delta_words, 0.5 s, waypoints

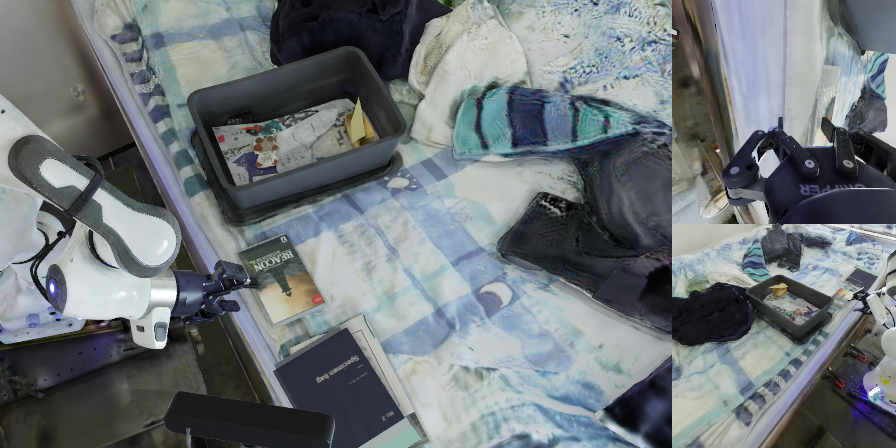R -161 1120 493, 67 68 28, 58 -73 36, 60. Camera 1173, 0 87 49, 100 0 0

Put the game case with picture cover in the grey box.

R right 20 up 6 near 3 tipaway 1 tipright 1 close 1
